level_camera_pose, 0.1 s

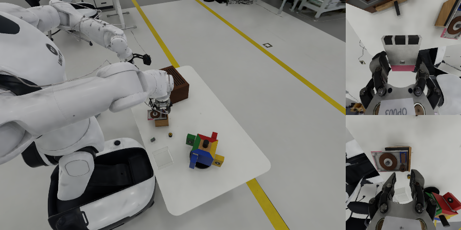R -54 730 613, -2 98 21, 100 0 9, 38. L -222 664 811, 20 98 5, 24 0 -97, 73. Camera 865, 0 78 62, 100 0 0
R486682403498598521600500509038 L444666453520598505524500403073

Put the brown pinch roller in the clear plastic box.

R486684404498598521600500509038 L444666453520598505524500403066
